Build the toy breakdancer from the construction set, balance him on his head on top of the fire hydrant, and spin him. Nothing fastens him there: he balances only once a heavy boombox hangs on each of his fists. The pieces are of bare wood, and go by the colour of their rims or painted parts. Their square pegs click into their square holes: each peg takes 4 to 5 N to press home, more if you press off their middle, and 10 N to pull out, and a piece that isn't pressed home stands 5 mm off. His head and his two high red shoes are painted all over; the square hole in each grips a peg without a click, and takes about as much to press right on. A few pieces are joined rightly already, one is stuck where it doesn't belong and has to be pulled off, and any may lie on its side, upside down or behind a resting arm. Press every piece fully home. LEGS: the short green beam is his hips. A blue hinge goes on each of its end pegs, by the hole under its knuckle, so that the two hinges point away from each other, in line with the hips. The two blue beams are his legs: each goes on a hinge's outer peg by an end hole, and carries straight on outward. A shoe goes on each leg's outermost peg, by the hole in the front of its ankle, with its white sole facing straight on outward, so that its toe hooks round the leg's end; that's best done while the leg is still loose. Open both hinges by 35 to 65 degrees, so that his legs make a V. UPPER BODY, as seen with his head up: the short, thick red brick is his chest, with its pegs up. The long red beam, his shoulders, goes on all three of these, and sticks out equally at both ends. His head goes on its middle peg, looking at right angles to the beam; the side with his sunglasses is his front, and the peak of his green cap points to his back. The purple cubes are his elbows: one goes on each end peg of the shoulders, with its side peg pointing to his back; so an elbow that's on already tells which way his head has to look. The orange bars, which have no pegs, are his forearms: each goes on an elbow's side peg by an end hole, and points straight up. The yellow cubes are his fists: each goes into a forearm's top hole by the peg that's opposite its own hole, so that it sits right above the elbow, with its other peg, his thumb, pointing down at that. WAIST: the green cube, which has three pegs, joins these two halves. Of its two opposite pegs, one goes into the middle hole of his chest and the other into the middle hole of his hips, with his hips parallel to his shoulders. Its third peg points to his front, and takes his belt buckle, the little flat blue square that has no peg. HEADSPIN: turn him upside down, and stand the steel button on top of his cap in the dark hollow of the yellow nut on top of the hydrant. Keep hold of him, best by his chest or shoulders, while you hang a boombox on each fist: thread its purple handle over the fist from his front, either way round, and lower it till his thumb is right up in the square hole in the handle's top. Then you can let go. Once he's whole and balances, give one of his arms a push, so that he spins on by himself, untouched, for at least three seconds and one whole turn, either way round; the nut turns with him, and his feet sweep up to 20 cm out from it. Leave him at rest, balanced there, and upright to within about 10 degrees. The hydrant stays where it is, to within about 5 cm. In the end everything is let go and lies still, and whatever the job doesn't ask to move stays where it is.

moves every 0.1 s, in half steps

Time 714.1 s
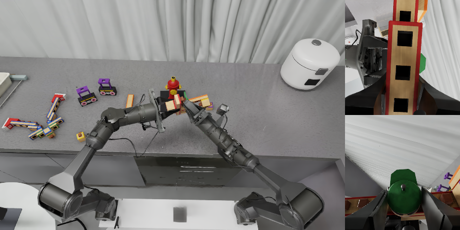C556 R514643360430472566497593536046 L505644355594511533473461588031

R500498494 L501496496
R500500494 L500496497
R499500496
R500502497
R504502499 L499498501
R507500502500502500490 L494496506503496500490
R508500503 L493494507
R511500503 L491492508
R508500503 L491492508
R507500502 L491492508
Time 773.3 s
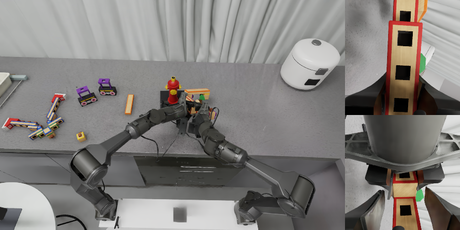C556 R527670371484543589512412545057 L525672377577539551511414549031

R508488500 L494492503508500503490
R507488499 L494494503507500504490
R507488499 L493494504507500504490
R507488499 L493494504507500504490
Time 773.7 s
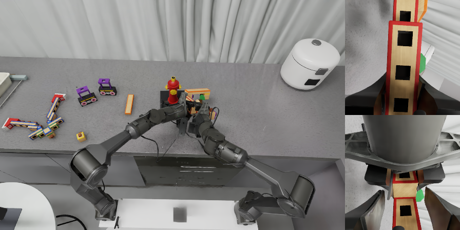C556 R528670371484543589512412545057 L525672377577539551511414549031

R507488499 L493494504507500504490
R507488499 L493494504507500504490
R507488499 L493494504507500504490
R507492499 L493494504508500503490
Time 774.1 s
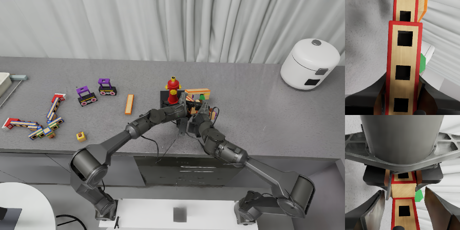C556 R527670371484543589513412545057 L525672377577539551511414549031

R507492499 L493494504507500504490
R507492499 L493494504507500504490
R507492499 L493494504506498503490
R507492499 L493494504506498503490
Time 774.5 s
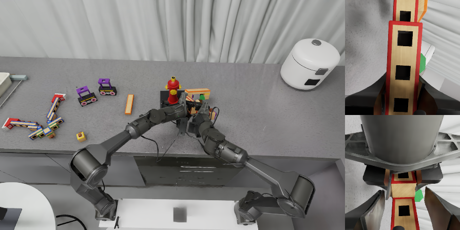C556 R528670371484543589513412545057 L525672377577539551512414549031

R507492499 L494494503506498503490
R507494499 L494494503507500502490
R506494500 L494492503507500502490
R504494499 L494494503508500503490
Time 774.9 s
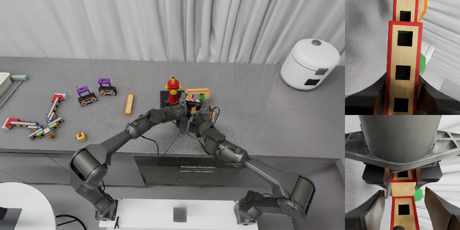C556 R528670371484543589514412545057 L525672377577539551511413549031

R503496500 L493496504506498503490
R503496500 L493496504506498503490
R503496500 L493496504506498503490
R503496500 L493496504506498503490
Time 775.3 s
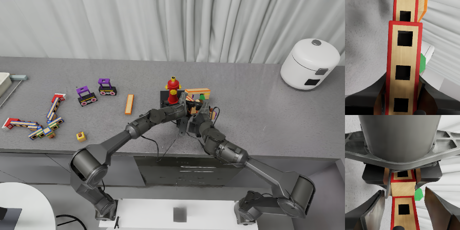C556 R528670371484543589514412545057 L525672377577539551511414549031

R503496500 L494494503506500503490
R503496500 L494494503506500503490
R503496500 L494496503507500504490
R503496500500500500460 L494496503507500504490
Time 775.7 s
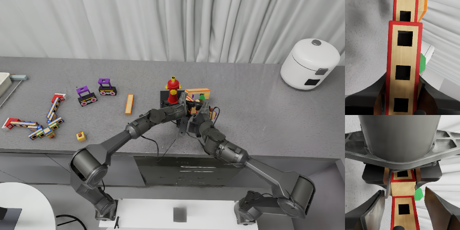C556 R528670371484543589514412546050 L525671377577538551511413549031

R503496500500500500460 L494494503506500503490
R503494500501500499460 L494502500506500506490
R500498500501500499469 L494502500
R500498500501500499469 L494500500
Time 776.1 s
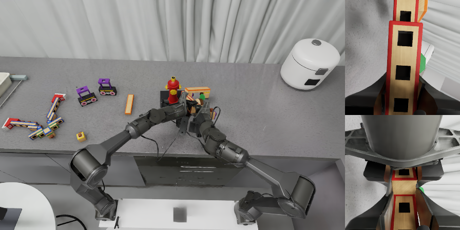C556 R528669371485544589514412546031 L525671377577538551513412546031

R499498499501500499469 L494500500
L494500500
L494500500
L494500500
L496500501
